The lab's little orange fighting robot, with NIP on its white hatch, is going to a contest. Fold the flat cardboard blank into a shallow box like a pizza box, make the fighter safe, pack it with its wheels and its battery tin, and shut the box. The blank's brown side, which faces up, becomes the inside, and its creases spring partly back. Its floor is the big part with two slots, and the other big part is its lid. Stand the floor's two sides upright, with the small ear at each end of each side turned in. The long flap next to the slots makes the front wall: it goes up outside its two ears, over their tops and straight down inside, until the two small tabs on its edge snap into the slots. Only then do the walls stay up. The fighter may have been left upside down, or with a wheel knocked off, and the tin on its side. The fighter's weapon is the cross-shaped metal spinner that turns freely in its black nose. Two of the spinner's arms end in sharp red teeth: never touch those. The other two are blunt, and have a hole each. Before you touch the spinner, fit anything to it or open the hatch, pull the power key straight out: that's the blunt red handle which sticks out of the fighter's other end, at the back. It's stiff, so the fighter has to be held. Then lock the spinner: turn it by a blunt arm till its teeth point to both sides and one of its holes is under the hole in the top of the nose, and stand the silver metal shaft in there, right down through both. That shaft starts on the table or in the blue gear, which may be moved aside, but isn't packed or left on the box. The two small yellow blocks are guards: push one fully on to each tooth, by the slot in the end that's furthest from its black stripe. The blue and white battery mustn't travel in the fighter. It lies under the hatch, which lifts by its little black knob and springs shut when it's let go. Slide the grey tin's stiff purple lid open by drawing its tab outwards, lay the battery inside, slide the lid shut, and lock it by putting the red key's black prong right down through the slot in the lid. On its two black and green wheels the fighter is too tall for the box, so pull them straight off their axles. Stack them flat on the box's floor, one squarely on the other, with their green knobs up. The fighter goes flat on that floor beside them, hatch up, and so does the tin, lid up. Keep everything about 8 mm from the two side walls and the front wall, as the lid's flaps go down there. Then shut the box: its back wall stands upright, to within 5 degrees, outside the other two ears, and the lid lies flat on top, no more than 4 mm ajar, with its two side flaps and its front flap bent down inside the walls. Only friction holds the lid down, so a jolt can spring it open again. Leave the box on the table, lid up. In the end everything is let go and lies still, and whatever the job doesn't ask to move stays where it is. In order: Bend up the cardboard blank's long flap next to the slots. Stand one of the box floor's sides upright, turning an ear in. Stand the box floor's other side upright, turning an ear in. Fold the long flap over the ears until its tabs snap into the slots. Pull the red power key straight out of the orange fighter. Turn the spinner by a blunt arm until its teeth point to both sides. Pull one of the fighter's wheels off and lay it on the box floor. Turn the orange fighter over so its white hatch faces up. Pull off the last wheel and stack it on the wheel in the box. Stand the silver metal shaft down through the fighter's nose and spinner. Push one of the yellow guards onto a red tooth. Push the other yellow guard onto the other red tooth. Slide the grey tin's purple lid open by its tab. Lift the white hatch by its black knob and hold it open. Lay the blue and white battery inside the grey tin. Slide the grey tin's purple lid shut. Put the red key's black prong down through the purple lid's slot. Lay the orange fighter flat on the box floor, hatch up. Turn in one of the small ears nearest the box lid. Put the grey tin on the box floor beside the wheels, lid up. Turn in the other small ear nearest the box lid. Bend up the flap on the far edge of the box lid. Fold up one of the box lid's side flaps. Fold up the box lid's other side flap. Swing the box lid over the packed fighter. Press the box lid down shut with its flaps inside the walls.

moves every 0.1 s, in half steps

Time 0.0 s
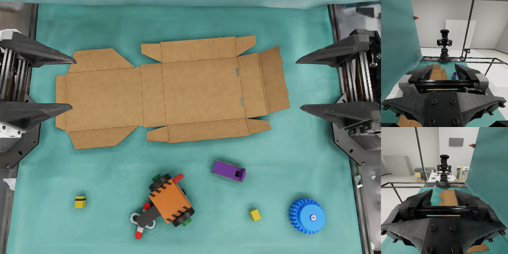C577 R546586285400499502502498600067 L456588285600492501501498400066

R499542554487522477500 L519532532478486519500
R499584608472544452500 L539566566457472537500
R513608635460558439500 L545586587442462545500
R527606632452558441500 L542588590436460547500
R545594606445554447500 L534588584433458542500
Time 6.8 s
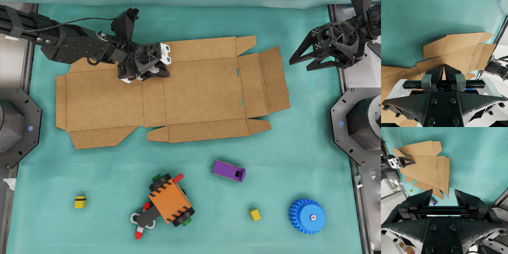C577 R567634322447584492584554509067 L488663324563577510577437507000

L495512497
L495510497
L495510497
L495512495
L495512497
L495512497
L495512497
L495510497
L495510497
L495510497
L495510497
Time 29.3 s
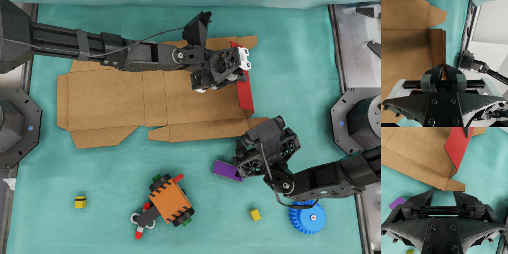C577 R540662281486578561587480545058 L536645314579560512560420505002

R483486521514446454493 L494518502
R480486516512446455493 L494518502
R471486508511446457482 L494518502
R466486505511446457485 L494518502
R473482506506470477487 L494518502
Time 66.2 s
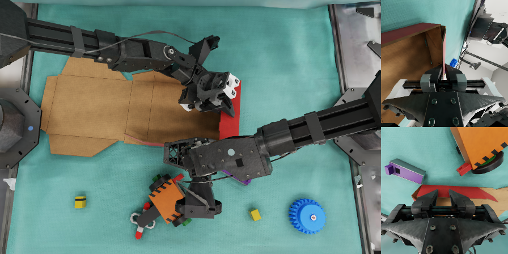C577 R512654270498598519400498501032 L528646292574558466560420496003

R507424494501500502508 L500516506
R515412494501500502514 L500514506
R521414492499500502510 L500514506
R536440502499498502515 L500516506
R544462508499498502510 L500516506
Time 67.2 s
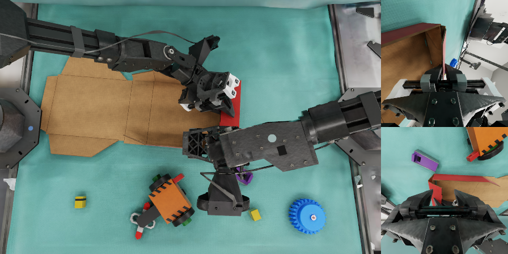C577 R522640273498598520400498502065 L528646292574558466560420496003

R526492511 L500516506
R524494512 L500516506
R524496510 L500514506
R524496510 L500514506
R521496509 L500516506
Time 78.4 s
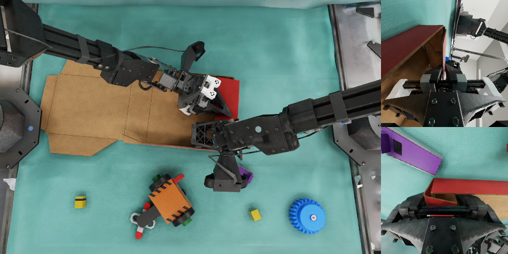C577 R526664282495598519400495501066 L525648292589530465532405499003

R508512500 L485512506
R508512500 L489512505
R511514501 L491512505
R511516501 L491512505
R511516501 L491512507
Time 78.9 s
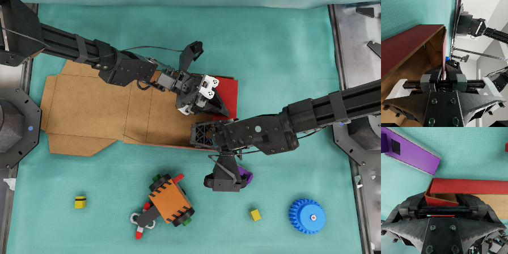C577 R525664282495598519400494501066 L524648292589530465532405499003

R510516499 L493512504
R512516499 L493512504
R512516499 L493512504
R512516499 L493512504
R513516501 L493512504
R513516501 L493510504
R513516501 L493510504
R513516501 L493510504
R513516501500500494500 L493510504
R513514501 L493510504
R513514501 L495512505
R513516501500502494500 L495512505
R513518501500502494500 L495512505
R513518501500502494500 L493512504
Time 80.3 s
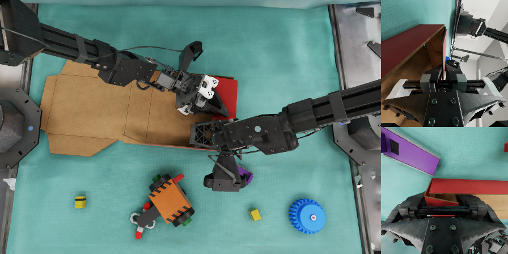C577 R525664282494598519400494501066 L524648293589530465532405499004

R513516501500500494500 L495512504
R513516501500500494500 L495510504
R513516501500502494500 L495510504
R513516501500502494500 L495510504
R513516501500502494500 L495510504
R513516501500500494500 L495510504
R513516501500500494500 L495510504
R515516500500502494500 L497508503
R515516500500502494500 L495510504
R515518500500502494500 L497508503
R515518500500500494500 L495510504
R515518500500500494500 L491512505501504512514
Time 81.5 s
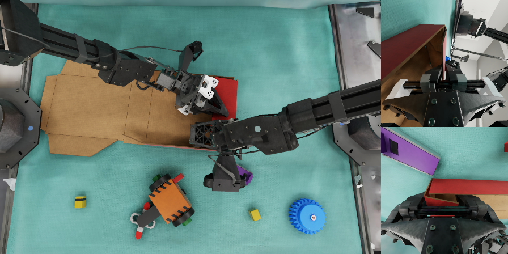C577 R525665282494598519400494501066 L524649293589530465532405499004

R513516501500502494500 L487516504502510522511
R515514500500502494500 L485514504503512526519
R515514500500500494500 L490504507505512526512
R515512500500500494500 L497498505504508515507
R515512500500502494500 L504488505505506509513
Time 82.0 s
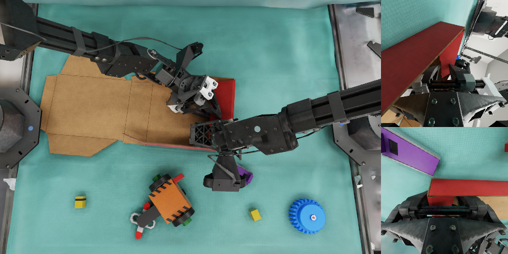C577 R525665282494598519400494501066 L518655293577549459553415497030

R515512500500502494500 L506484507505502509512
R513512501500502494500 L505484509505500511507
R513512501500500494500 L508480508504500507500
R513512501500500494500 L510480506505502509508
R513512501500500494500 L508480506504502513508
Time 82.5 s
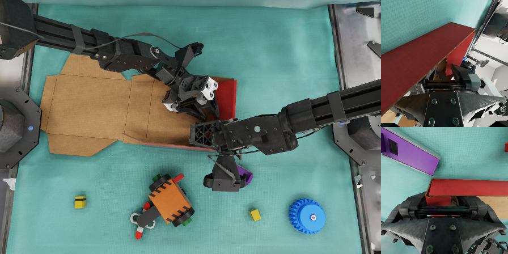C577 R525665282494598519400494501066 L516658294569560459564424496045

R513512501500500494500 L510476507505502509500
R513512501500500494500 L512476507505502511500
R513512501500500494500 L512480507506502515500
R513512501500500494500 L516482506507502517500
R513512501500500494500 L518482505506502515500
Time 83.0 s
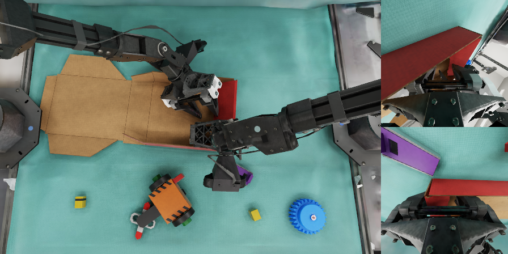C577 R525665282494598519400494501066 L515659295559570460575434495047

R513512501500502494500 L519484503506502513495
R513512501500502494500 L521488500504502513495
R513512501500500494500 L525490499503504512490
R513514501500500494500 L528492496503504510492
R513514501500502494500 L529492498502502506490
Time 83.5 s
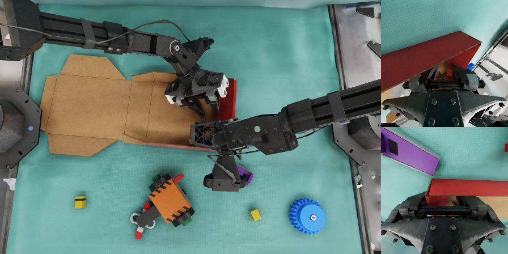C577 R525665282494598519400494501066 L517660297548579462584446494035

R513514501500502494500 L527490494501502504494
R513514501500500494500 L525486493
R513514501500500494500 L521484494
R513514501500500494500 L519484493
R513514501500502494500 L519482493
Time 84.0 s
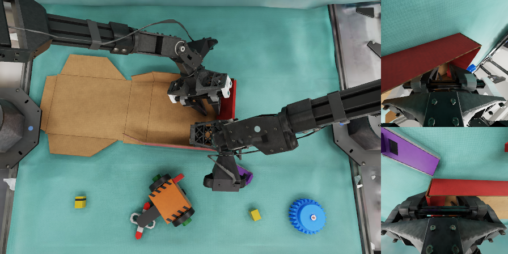C577 R525665282494598519400494501066 L518660297546580462585448493031

R513516501500500494500 L521482492
R513516501500500494500 L521482492
R514516498500502494500 L517484493
R515516500500502494500 L510490493
R515516500500502494500 L505494496
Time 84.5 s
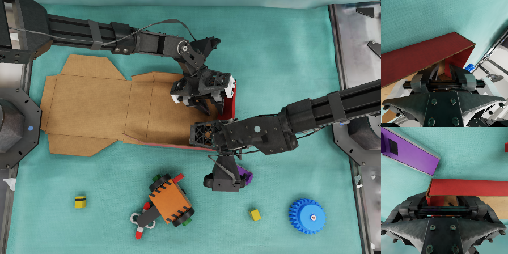C577 R525665282494598519400494501066 L520659297547580462584447493030

R515516500500502494500 L503496497
R515516500500502494500 L503496497
R515516500500502494500
R515516500500502494500
R515518500500502494500
R516502499500500494500
R518488497500500494500
R522486498500502494488
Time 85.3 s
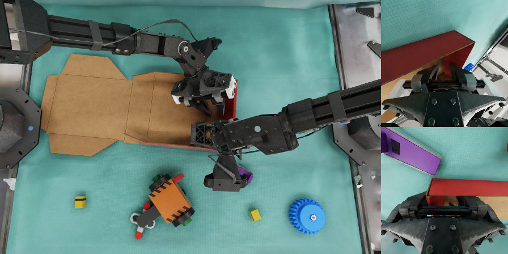C577 R526665282496598519400496501064 L521658296547579461584446493030

R522484496501502496488
R519484495499500498480 L497500505
R517486493500500500486 L497500505
R516490491501500502480 L479488512501500502494
R516490491501498502486 L460474520501500502494
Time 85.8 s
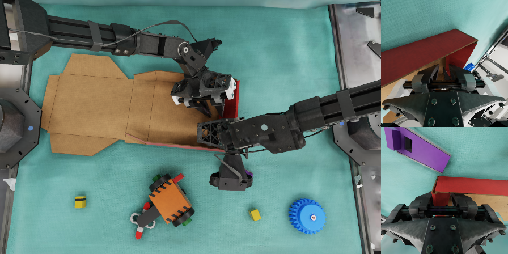C577 R530663282498598520400498503038 L520658295547579461584447492028

R516492491499498502479 L447454525500500500492
R516490489499498502483 L442442531501498498495
R513490488499498502475 L447432534
R513492488500498500475 L452428528
R511492488500500500475 L457432525
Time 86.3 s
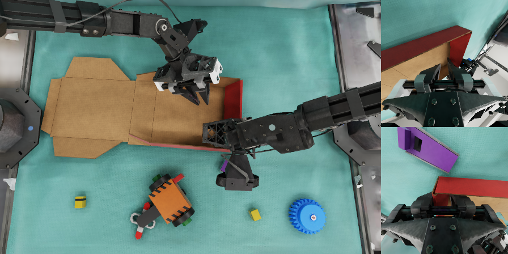C577 R533663282498598520400498502032 L510645300548579462584446492021

R509492489 L468456519
R506492490 L473466516
R504492491 L475468513
R504492491 L475466513
R504492491 L477470515
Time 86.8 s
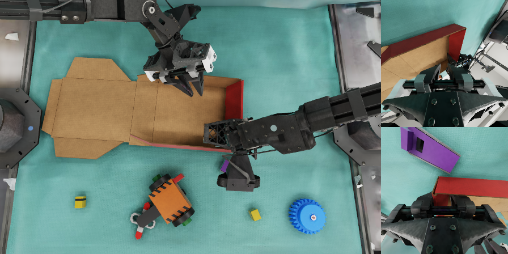C577 R534663282498598520400498502032 L506637303548579462584446492021

R502494491 L479478514
R502496491 L482482511
R501498496 L482484509
L484484511
L484486509
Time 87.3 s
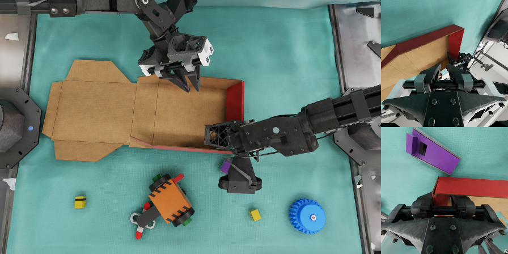C577 R534662281498598520400498502032 L504633304547579462584446492021

L484488511
L488492510
L490496507
L490500507
L491498507
L491500505
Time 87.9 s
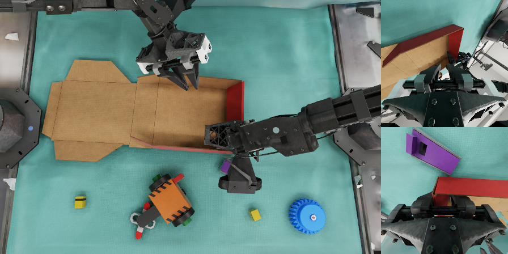C577 R534662281498598520400498502032 L504632304547579462584446492021

L491500507
L493500504
R500498500500498500473 L495502504
R500500500500500500488
R500500500500500500493
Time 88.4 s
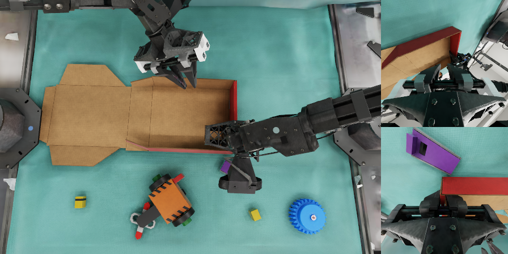C577 R534662281498598520400498502008 L503632305547579462584446493021

R500498500500500500493
R500500500500500500493
R511500518499498502493
R523500537499496502493
R529502552500496500493
R532504562500498500493
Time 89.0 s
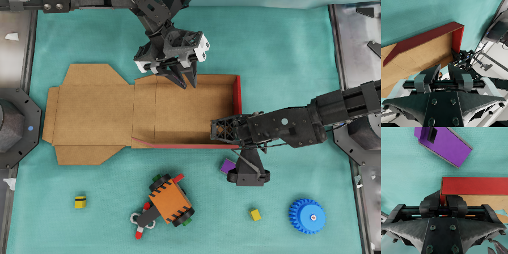C577 R538662286497598519400497498008 L503632305547579462584446493021

R533504564
R534504561500498500493
R533504559502496499493 L492502473518536497500
R532506555 L483506447534574495500
R522510540 L483504424543598490500
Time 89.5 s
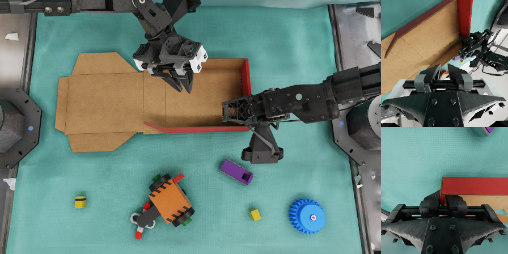C577 R544662297496598520400497495008 L499633301539583461578448465021

R513514525 L486504413544606487500
R508512512 L487504416544606487494
R505510509 L486502421542606488494
R504508507499500498529 L485502423540606487494
R506508507499500498529 L486502423540606487500
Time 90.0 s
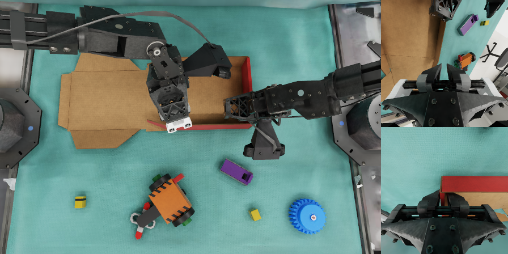C577 R545663299495598520400496495023 L493636283515593467518465408014

R507508509499500498522 L486502423538608487500
R504506507 L488500422536608488500
R504462505 L486500423535608490500
R503418503 L488500422535608490500
R485394485494510502500 L488502422533608493500
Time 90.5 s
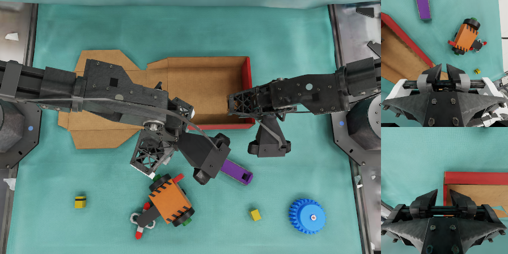C577 R547658299497598519400498494036 L488637270502599485446488416013

R463392471488518508500 L488504422534608495500
R433414438473536514500 L488508420534606495495
R408432412462550521500 L488510420534606497495
R393450393455558525500 L486512421535606498500
R389464386453558524500 L486514421537606500500
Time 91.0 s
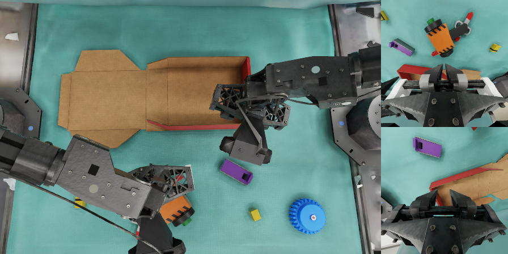C577 R531640285488599499406489531036 L484638254504599511400505492006

R384474385453560526496 L486512421539604499500
R384478385453560526500 L486514421540604501500
R384486385453558526500 L489520439534582501495
R382490386453560526500 L494528456527560501495
R400502404461550524500 L502538485517532501500
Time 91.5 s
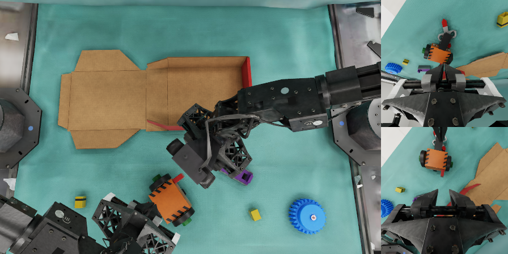C577 R508639262465591477433493573032 L482639241517595528415500552000

R419510419468538519500 L504546501509514502500
R448520450481520514500 L504536505505506503500
R470526473492510508500 L501522502
R482514486497504505500 L501516502
R491506490 L501514502
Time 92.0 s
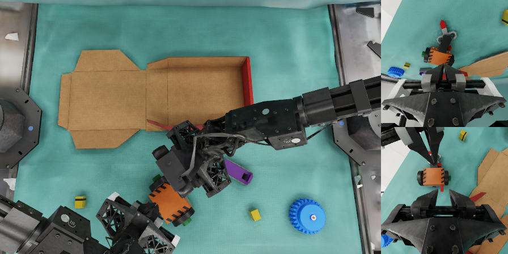C577 R500643255456586474443496582032 L483643241518594529417499556000

R495500489 L501514502
R495496489 L501514502
R495496489 L501510502
R495496489 L501504502
R495496491
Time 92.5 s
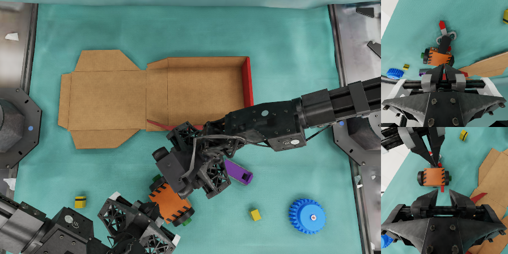C577 R500644255456586474443497582032 L483644241518594530417498556000

R494494493
R493492498
R496496499
hold
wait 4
R499518496 L502514506
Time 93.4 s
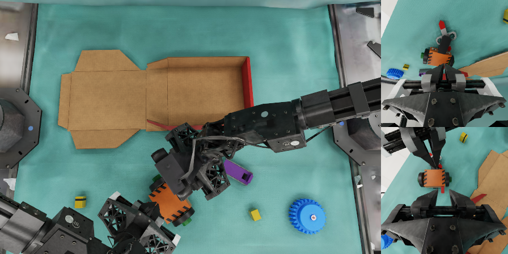C577 R499643254456586473443496582032 L483645241518594530417497556000

R498536494 L503526512
R498546494 L503534518
R502544493 L503532518
R507540494 L502526516
R509528495 L500518508
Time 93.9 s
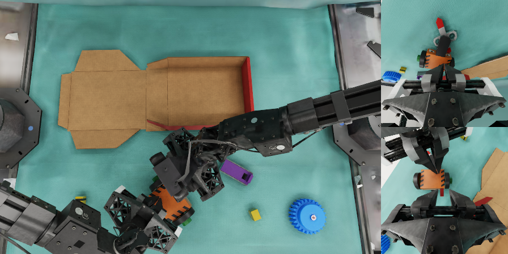C577 R497650253454585473444496583032 L484650244518594530418497557000

R510526497 L500514508
R510524499 L500514508
R512526499 L500516508
R510526497 L501516510
R510528497 L500516508
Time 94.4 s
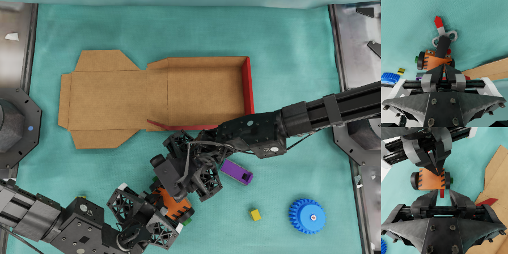C577 R497654252454585473444496583032 L484653245518594530418497557000

R512526497 L500514508
R512518499 L500510506
R512514499 L499506504
R513510501
R513510501
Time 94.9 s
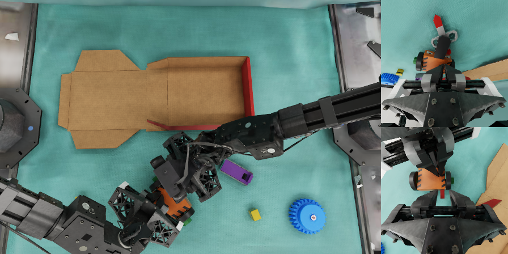C577 R497656252454585473444496583032 L485654246518594530418497557000

R513510501
R513510501
R508506500
R506502498
hold
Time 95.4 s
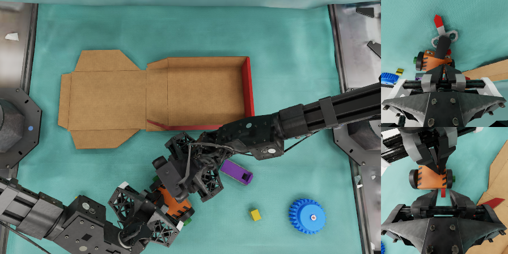C577 R498657252456586473444496582032 L485654246518594530418498557000

L498502501
L498502501
L498508501
L498508501
L498506501
L498506501
L498518501
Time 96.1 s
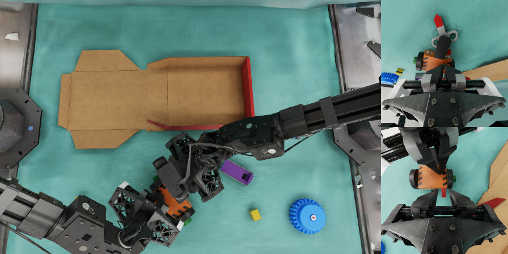C577 R498657252456586473443496582032 L485654246518594530418498557000

L498522501
L498522501
L496520499
L494520500
L494520500
L494518500
L494518500
L494516500
L494516500
L494516500
L494516500
L494514500
L494514500
L494514500
L494514500
L494516500
L494516500
L494516500
L494516500
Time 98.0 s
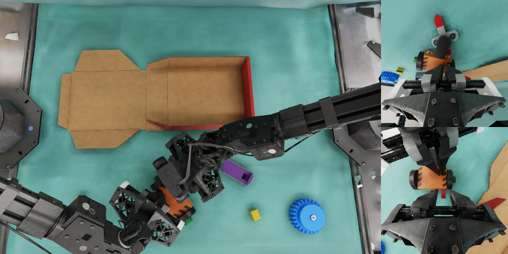C577 R498657252456586473443496582032 L485654246520593530418499557000

R498498501498498501468 L494516500
R500500500498498501468 L494516500
R499500502500500500481 L494516500
R499500502500500500490 L494516500
R499500502500500500490 L494518500
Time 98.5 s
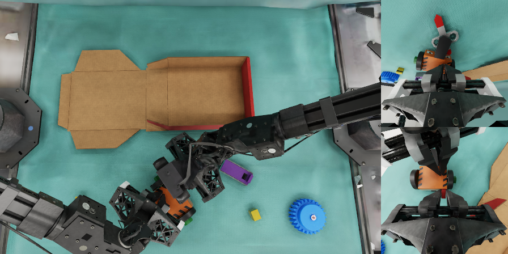C577 R499657252456586473442497582011 L485654246520593530418499557000

R499500502500500500490 L492518500
R499500502 L492518500
R498500501 L494518500
R498500501 L494518500
L494518500
R506498507 L494518500
R514496513 L492520500
R521496517 L492520500
R522496521 L491520498
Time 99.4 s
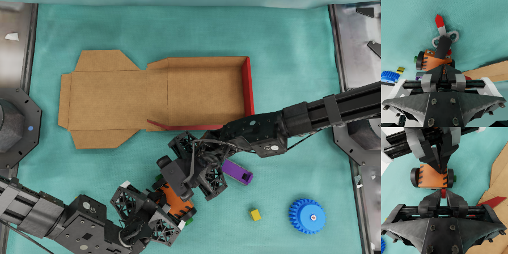C577 R501657253456586472442497581011 L486654246520593530418500557000

R518496518 L489520499
R515494515 L489520499
R515494515 L489520499
R515498510 L489520499
R515498510 L489522499
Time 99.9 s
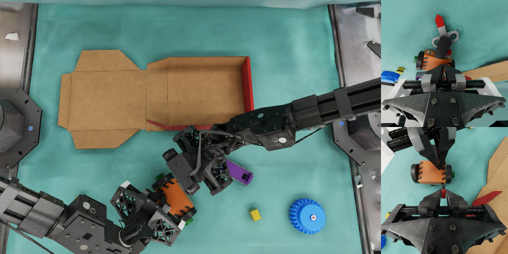C577 R503655255456585472442497582011 L486654246520593530418500557000

R517498510 L489522499
R513500509 L491520498
R510504506 L489522499
R509506502 L489522499
R506504500 L489522499
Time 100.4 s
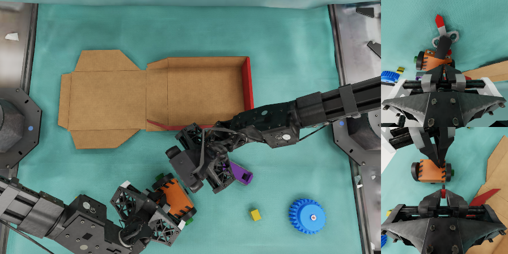C577 R504654256456585472442496582011 L486654246520593530418500557000

R506504500 L491520498
R506504500 L489522499
R504504501 L489522499
L491520498
L491520498
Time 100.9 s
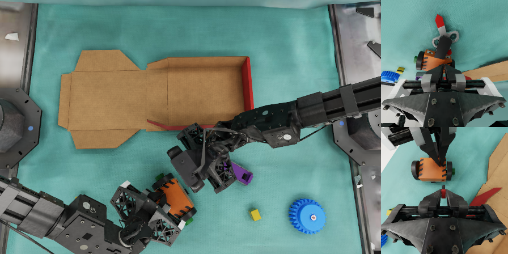C577 R505655256456586472442497582011 L486654246520593530418500557000

L491520498
R508470485501510502490 L482496495492482500514
R514436469499518504490 L474472491484466496506
R526446439501534510490 L461474480470438490507
R529474434501528510490 L474476480476454490500
R530498436505522509490 L475476476470442483500
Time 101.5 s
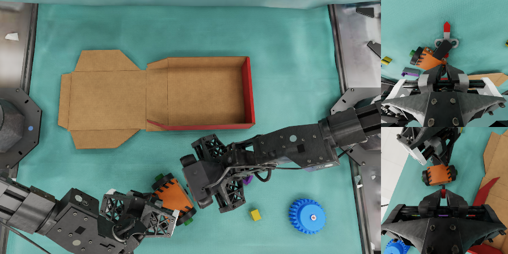C577 R508647248449584482463498593011 L480654245515596523404509526009

R523500450505522509490 L484482480480462487500
R517500458505518511490 L491482484487482491500
R523506448507516509490 L483482476480462487507
R524508437506522513490 L483482478480466487507
R539520416506538515490 L475478470470446482500
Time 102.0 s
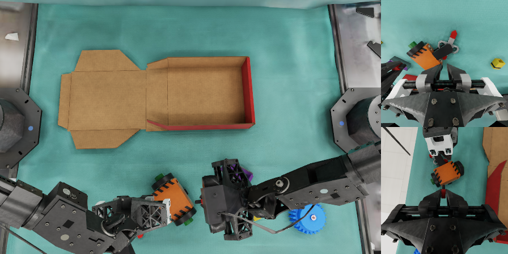C577 R512647239443582492485499599011 L476653243516597516401517497016

R532524431508528512490 L483480476479464485500
R536540421510530514490 L475480472472448483507
R531552418506546515490 L468482468463428479507
R524562437505534511490 L462480461455410473510
R517558456506510507490 L460480461454408471507
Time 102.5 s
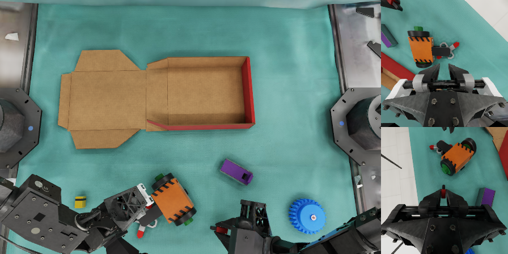C577 R520656223438577513518498598011 L469653238524597505421522442025

R499544484 L461482463454410471511
R491534498 L463484465456412471508
R493524496 L478494473471446479500
R493518496 L492504479487482489500
R493512496 L505514488496500495500
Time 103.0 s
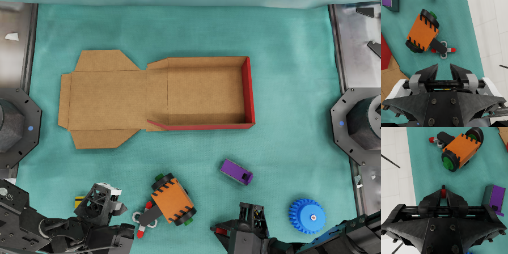C577 R521663222437577514518498598011 L462653231539592498469511406036

R495510497 L510520493
R495506497502500501518 L507516496
R495506497502500501518 L505506496
R495506497502500501514
R495506497 L503500497
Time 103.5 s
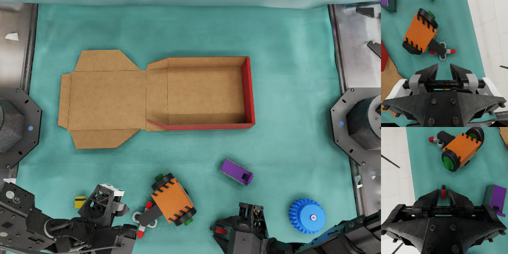C577 R521663222437577514519497598027 L463655231540592497468511406036

R495504497 L503500497
L503498497
L503498497
hold
hold
R512464499
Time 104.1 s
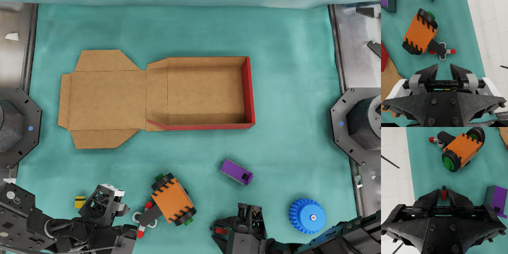C577 R520664221437576515519497598027 L463656231540592497468511406036

R524428495
R533398491
R541390490
R530428496
R517464501
